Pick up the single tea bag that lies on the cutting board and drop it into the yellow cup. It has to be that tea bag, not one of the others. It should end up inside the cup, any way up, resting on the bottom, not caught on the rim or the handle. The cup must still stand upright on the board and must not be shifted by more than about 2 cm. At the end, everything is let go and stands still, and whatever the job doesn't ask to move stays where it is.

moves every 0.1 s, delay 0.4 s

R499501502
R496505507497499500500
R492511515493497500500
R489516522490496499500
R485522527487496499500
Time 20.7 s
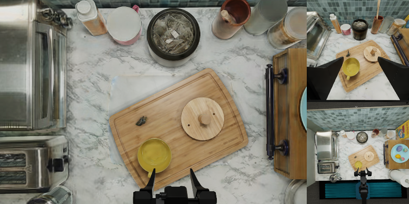C587 R509679215498566575600501502087

R481529530485495499500
R478535531483494499500
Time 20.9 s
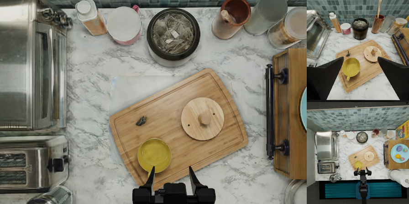C587 R508681217498568573600501503086

R477540530483494498500
R476544528483494498500
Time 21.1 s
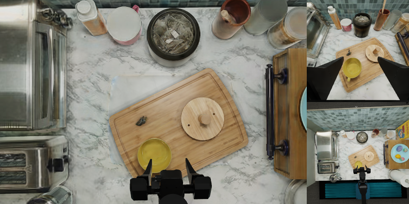C587 R506685222496574567600501505086

R475547525484494498500
R476547520485495498500
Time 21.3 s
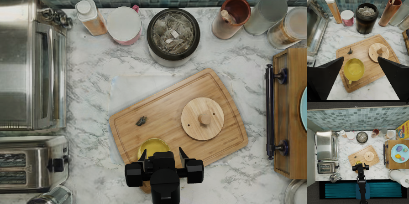C587 R502691228494581558600501509086

R478544515486495497500
R482538511488496497500
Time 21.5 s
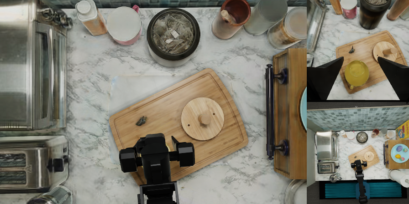C587 R497700233493588548599501513086

R486528508492497498500
R492517504495498499500
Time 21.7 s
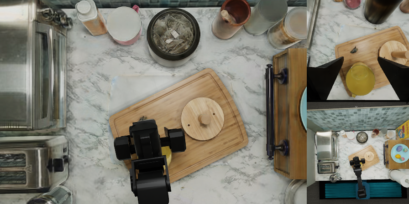C587 R492710238493593537599501517086

R497506502
hold
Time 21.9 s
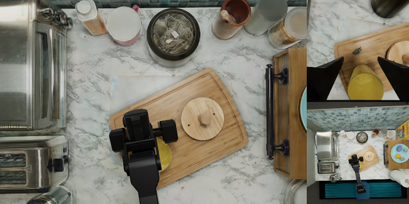C587 R488719240494596528598501520086

hold
hold
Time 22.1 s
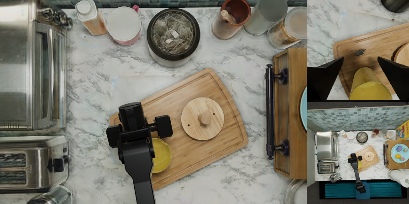C587 R485725241494597522598501522086

hold
R500504501501500500465
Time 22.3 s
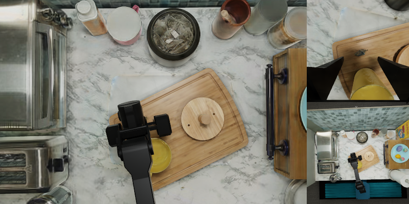C587 R485726241495598521597501522086

R501508502502500500465
R501510503501500501479
R500507502
R500506501501500500505
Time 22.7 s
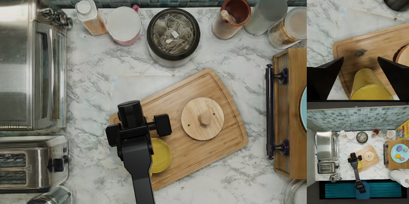C587 R485726241495598521597501522079

R499507501
R500507501
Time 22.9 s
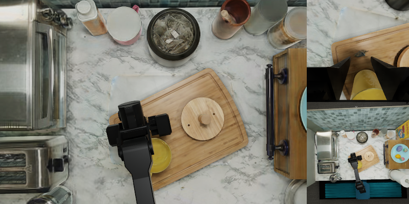C587 R485728242494597522597501522048

R501506501501500501500
R500506500
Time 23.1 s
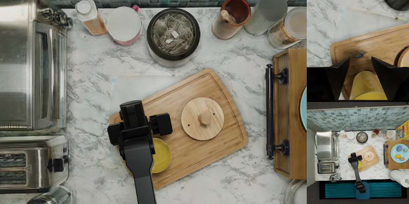C587 R485729242494597523598501522052

R500504500
R500503500
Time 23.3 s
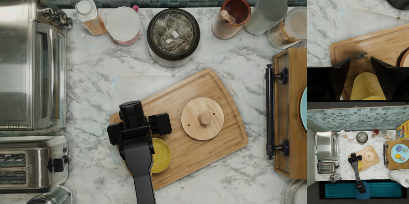C587 R485730243494597523597501522050

R500504500
R500505500
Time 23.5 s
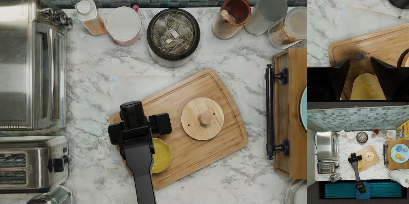C587 R485732243494597524597501522050

R500505500
R500505500
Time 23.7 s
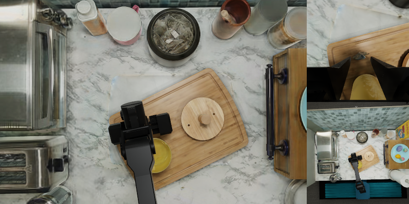C587 R486732243494597524598501522050

R500505500
R500504500
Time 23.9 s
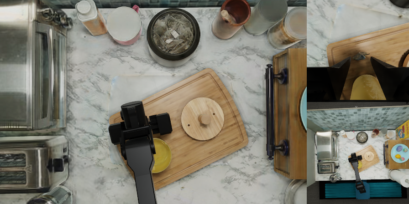C587 R486733243494597524598501522050

R500504500
R500504500
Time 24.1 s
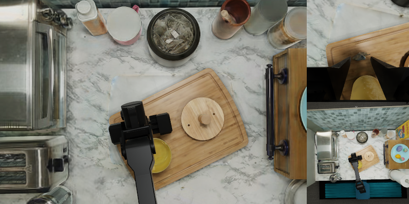C587 R486734243494597524598501522050

R500505500
R499505500
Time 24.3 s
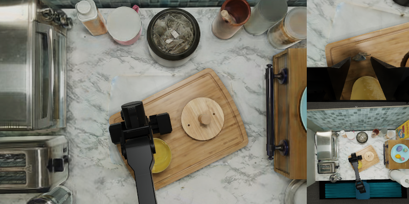C587 R486735243494597524598501522050

R500503500501500500460
R500501500500500500460
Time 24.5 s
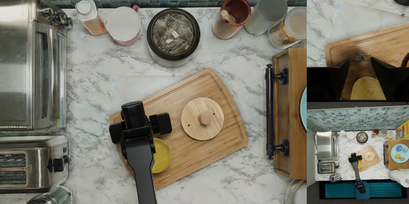C587 R485735243494597524598501522050

R500500500500500500464
R500500500500500500486
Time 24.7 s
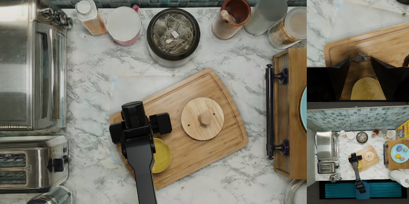C587 R485736243494597524598501522050

R500501499500500500489
R500499500500500500489
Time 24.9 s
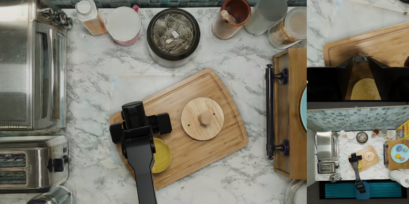C587 R485737243494597525598501522025

R500501500500500500489
R500500501
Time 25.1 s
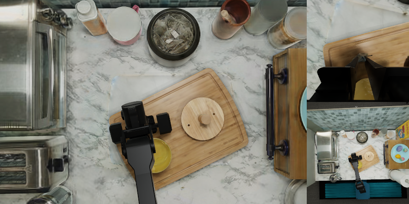C587 R485737243494597525597501522012

hold
hold
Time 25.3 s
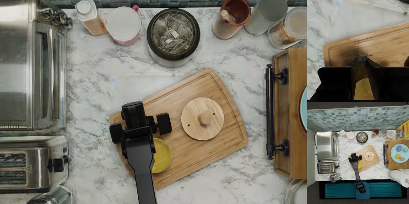C587 R485737243494597525597501522011

hold
hold
R500490499
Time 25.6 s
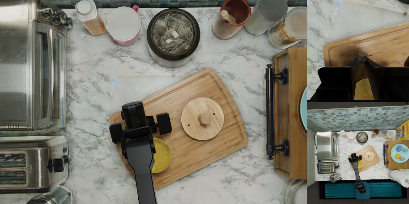C587 R485737243494597525597501522011

R500481499
R500465500
R501453500
R502449494499500499490
